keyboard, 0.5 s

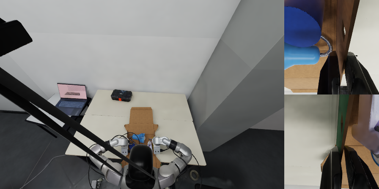R 114 944 345, 2 95 33, -100 3 0, 8. L -128 945 343, -1 94 34, -100 -1 2, 8. Camera 1034, 0 72 69, 100 0 0

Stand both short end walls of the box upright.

R> a1 s1 x8 L> d1 s1 x8
